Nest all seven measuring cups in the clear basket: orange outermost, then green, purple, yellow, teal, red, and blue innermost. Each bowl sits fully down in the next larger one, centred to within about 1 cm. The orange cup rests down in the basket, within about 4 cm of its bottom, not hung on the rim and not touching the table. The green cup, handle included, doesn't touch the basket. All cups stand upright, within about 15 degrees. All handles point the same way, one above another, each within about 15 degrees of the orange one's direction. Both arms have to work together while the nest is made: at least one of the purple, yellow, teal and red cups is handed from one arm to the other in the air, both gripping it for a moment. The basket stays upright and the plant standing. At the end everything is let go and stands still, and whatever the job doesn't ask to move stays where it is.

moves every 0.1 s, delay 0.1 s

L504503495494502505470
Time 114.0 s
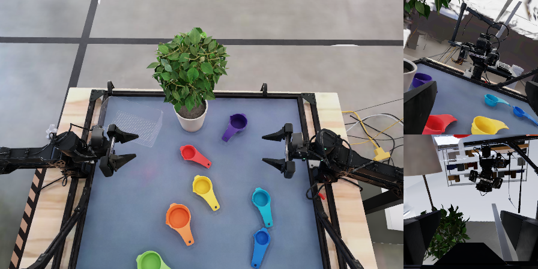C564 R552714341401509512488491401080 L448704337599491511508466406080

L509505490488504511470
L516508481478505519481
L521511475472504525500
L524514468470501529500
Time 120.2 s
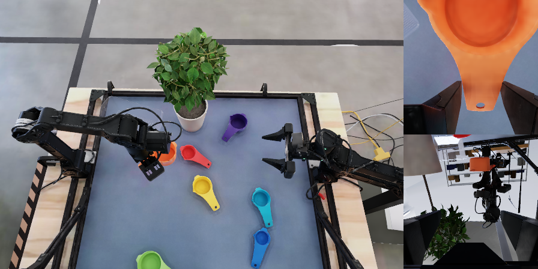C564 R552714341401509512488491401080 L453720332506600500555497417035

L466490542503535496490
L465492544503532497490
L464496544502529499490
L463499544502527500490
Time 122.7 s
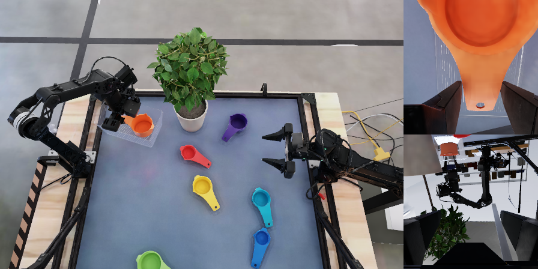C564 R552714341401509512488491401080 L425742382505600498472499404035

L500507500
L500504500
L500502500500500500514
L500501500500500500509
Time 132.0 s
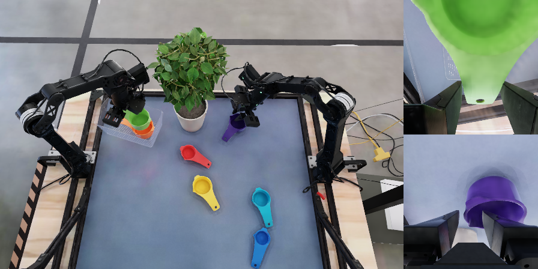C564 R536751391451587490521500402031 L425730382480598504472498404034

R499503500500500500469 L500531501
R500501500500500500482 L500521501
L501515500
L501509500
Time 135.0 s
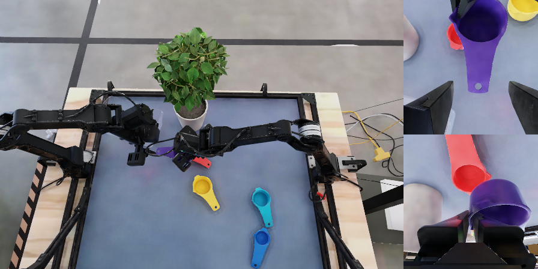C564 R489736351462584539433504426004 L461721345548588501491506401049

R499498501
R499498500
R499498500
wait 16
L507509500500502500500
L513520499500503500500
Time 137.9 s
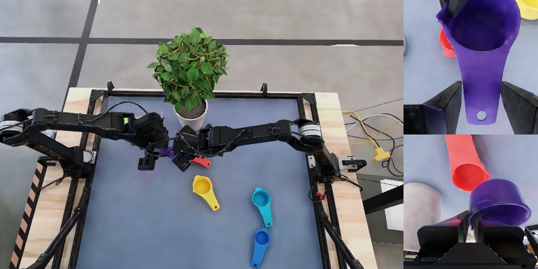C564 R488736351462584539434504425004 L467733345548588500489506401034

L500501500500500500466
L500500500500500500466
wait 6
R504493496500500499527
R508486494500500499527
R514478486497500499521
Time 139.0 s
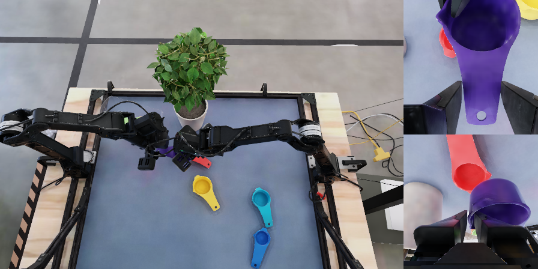C564 R489734350462584539434505425018 L467733345548587500489506401034

R517476481495501498500
R522487471485503492500 L490498498499503502490
R525498463476504487500 L481496496499507504490
R529517460470509479500 L465484503498513503490
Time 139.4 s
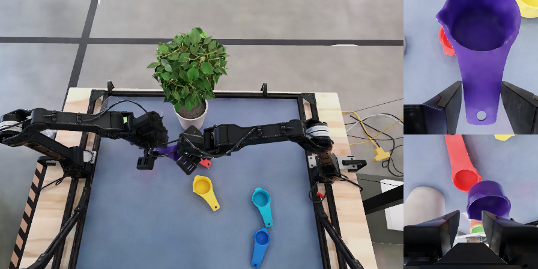C564 R496726341469590529432500427030 L465732344547588499487506401034

R531531460468512474500 L454473511498516500490
R526532466473513475500 L450468524498513496490
R521528473479512477500 L452470532499510494490
R512521484488507486500 L453480539498503496490
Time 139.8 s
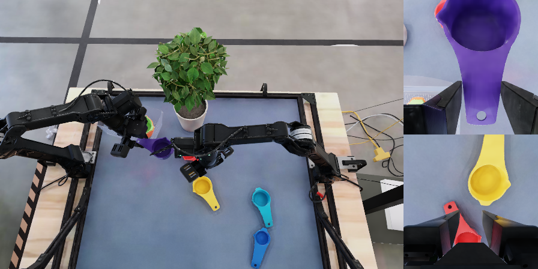C564 R507736326501600493419497441030 L448722351547587488469503405034

R507517492494504492500 L451491540497499500490
R502509496498501497500 L453501537497497503490
R501503498 L457505534497497503490
L470506524498498502490
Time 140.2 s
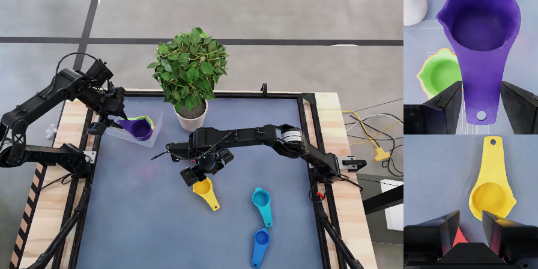C564 R509741323511598486416501445030 L427719368547587484470499405034

L481505515499499502490
L492503506
L497501502
hold
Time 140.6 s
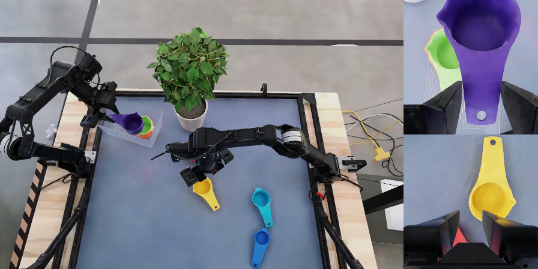C564 R509741323511598486416501445030 L422720372546587484472497404034

hold
R502511498 L502503510
R503522496 L505507520501501500490
R503526496 L507515526
R501525496 L508521526
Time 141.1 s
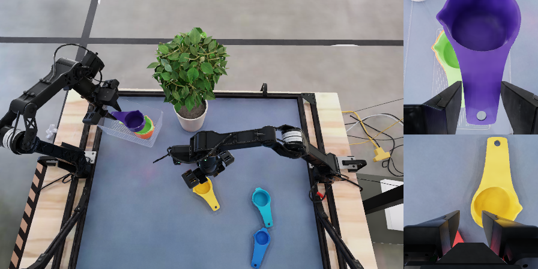C564 R510748322511598486416501445030 L424723378546588484471498404034

R501518497 L504530516
R500512498 L501536506
R500505499500500501471 L500534500
R500503499500500501471 L500528500
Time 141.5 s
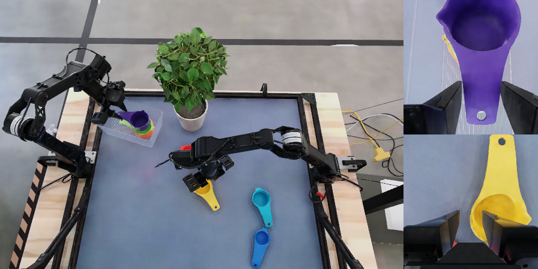C564 R511753321511598486416502445024 L425734382546588484471498404034

R500502500500500500482 L500520500
L499515500
L500509500
L500506500
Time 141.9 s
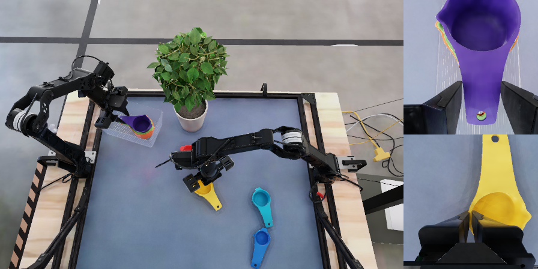C564 R511753321511598486416501445002 L425742382546588484471498404034

L500503500501500500514
L500502499500500500509
L500501500500500500508
L499500500
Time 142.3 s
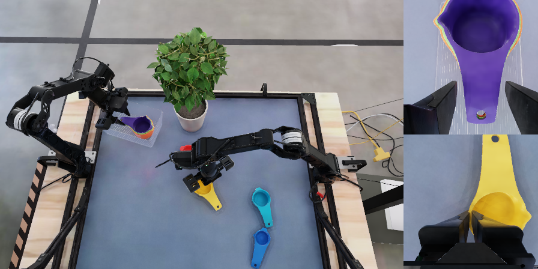C564 R511753321511598486416501445002 L425743382546588484471498404043

hold
hold
R500490500500498501499 L500490500500500500507
R501480499500496501499 L500479500500500500507
R498477497501479505499 L500476500
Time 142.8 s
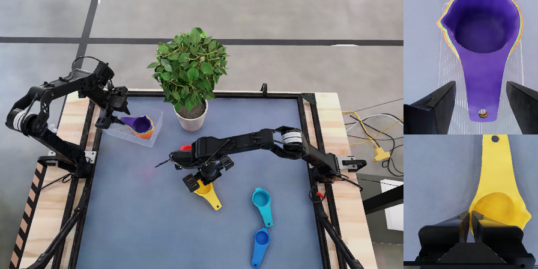C564 R511751321510598486417501445002 L425741383546588485471499404047

R495480495502463508499 L500479499
R493488493503453509499 L500489500
R493492493504452509499 L500496500
R493494493504452508499
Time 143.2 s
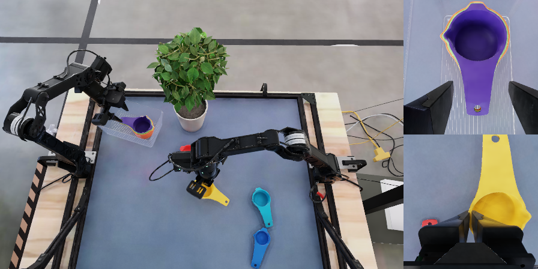C564 R509745319506599492462495408002 L425734382546588484470498405049

R492494493505452507499
R491494492506451507499 L502491497501500501500
R492494492507451506499 L505482494501501501500
R492494492508451505499 L519479478505505501500
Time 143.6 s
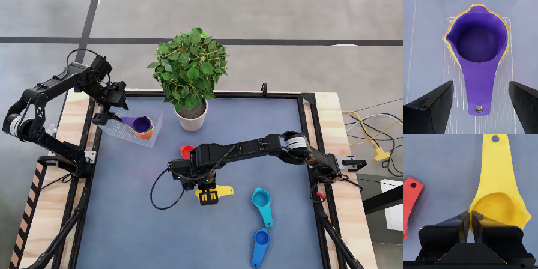C564 R506743316499600499529499404002 L426731381545588485470499405049

R492493493509452504499 L532480462507509502500
R492494493510452503499 L541484451509512501500
R492495492510452503499 L542486448510513499500
R492495492511451502499 L543488447509514498500
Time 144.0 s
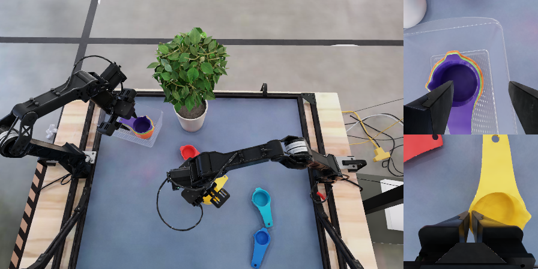C564 R502741313493600507582510444002 L441724363542590489455510411049

R492495492511451501499 L544489447508514498500
R492494493512452500499 L546491448506513500500
R492495493513453499499 L548493450504511502500
R492494492514453498499 L552492456499508505500
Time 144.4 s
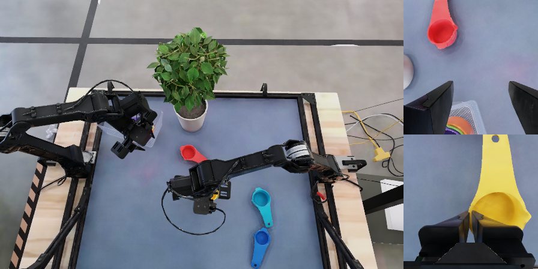C564 R499739310487598512599513501002 L457721345541591489441517421049

R492495492515453497499 L555491460495506506500
R493495493514460498499 L554491469491503507500
R495496494512466498499 L550494476489501507500
R497498497506482499499 L534502485492499505500
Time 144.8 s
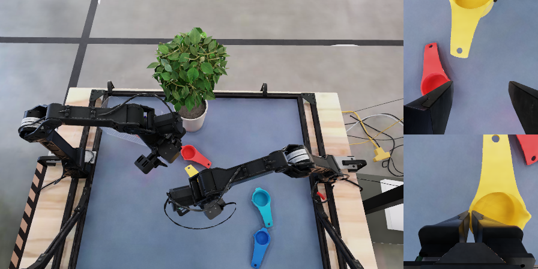C564 R496737307481596519580505560002 L478718330532593480434506425049

R499499499502494499499 L519509491496499502500
L507508496
L502503499
hold
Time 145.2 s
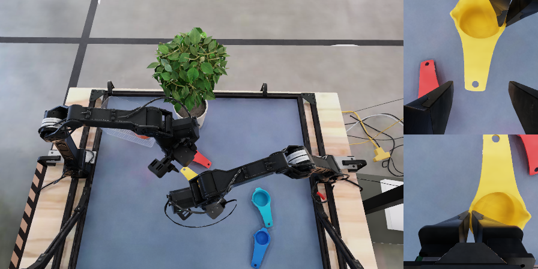C564 R496737307480596520574502567002 L485720327529592475435500424049

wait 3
L504506499499503500500
L507513497498505500500
L510519495498505499500
L510523493498504499500
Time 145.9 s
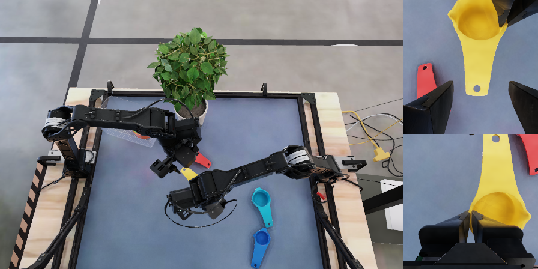C564 R496737307480596520574502567002 L487723326528592472432498426049

L508521493498503499500
L506516495
L504510497
L503507498
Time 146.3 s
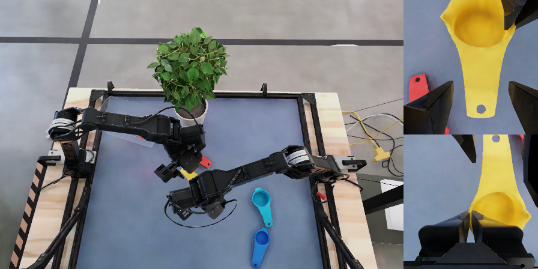C564 R496737307480596520574502567002 L490731324528591469430498429049

L502504499500499501460
L501502499501500500460
L500501500501500500463
L500501500500500500466
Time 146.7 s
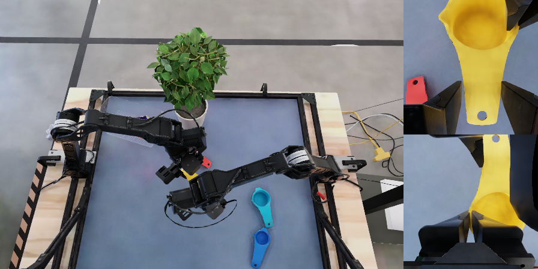C564 R496737307480596520574502568002 L490732323528591469430497429034

L500500500500500500466
L500500500500500500466
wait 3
R502490498500500500529
R504480495500500500529
R512471495498500500522
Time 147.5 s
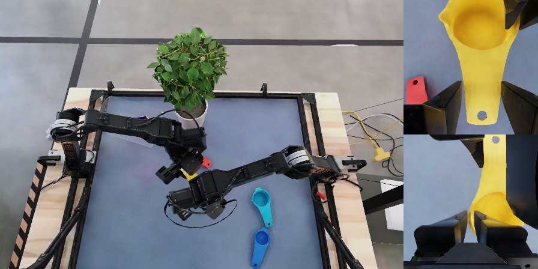C564 R496735306479596520574502568017 L490732323528591470430498429034

R518469496497500500500
R534482501492499497500 L492502507503497502490
R546495507488499495500 L484505513506495503490
R559509510484500489500 L466502523511495500490
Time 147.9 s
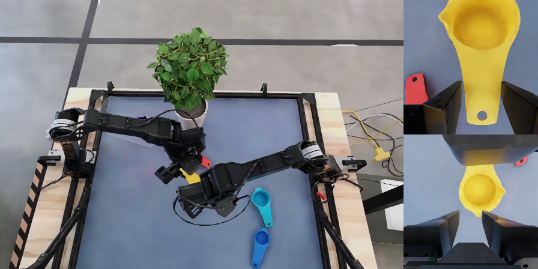C564 R505725306481597513574505567030 L488733325527592472431498427034

R564514511483500484500 L451497530514495497490
R567519511483502481500 L443488533512498494490
R567522511484503481500 L441481531509500492490
R568523511484504483500 L443477531503500492490
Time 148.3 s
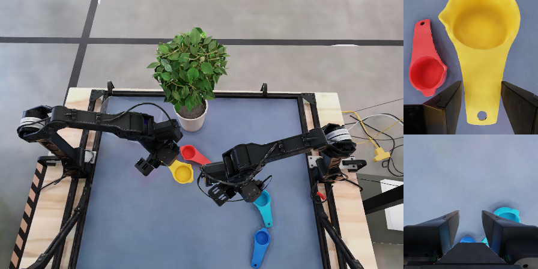C564 R534731311505599488577504563030 L466729338534593490436516425034

R566522511484505485500 L444478533498498493490
R558522508486505486500 L446480537493493496490
R550522505488504487500 L448482539490490498490
R532519500493502493500 L451488540489486499490
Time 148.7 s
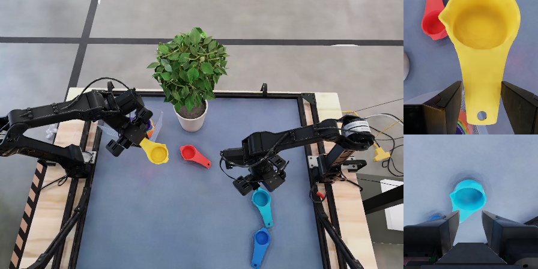C564 R558739314522592467582501557030 L444720353541590486444513418034

R517517496496501497500 L453492541489483499490
R506509497 L457500538491482500490
R503504499 L460504536492482501490
L471507526495488502490
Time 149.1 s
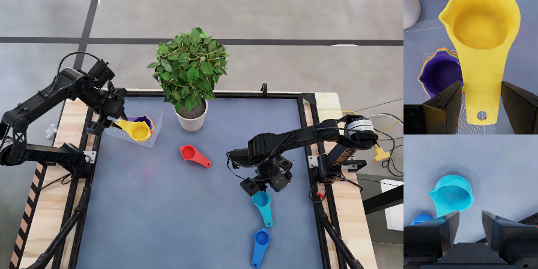C564 R561743313522591464583502556030 L429719367544588484462503408034

L481505517497493501490
L493502507499497500490
L498500503
hold
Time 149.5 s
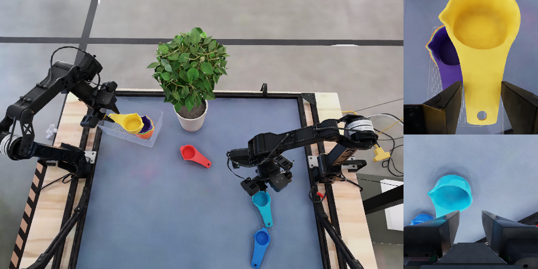C564 R562743313523591464583502556030 L422721373545588485471499404034

hold
hold
R502510496 L502503509
R505520492 L505506518
R507524491 L507514524
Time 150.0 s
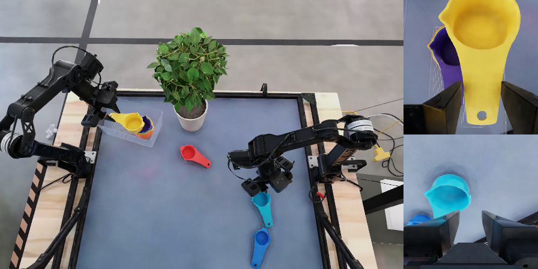C564 R563747311523590464582501557030 L423722376545588485472498404034

R506523491 L508519525
R505516493 L505527515
R502511496 L502532505
R501505498500501500470 L501531500
